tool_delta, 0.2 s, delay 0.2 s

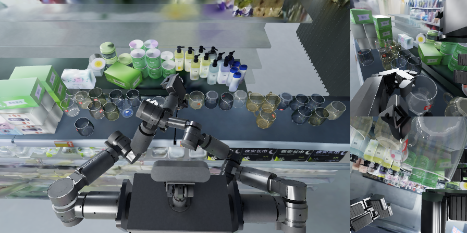R -91 891 687, 29 24 93, 91 21 -34, 74, tips -58 -52 145, -86 -145 146, -54 -150 141, -6 -90 64. L -58 777 669, -70 72 6, -1 -10 100, 97, tips -59 61 142, -80 167 130, -60 197 128, -11 105 33. Camera 1013, -1 82 57, 100 1 0

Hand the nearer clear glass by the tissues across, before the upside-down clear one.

R515558513500501500448t500500500i500501500m500500500 L587481546519492479503i500500500m500500500r500500499
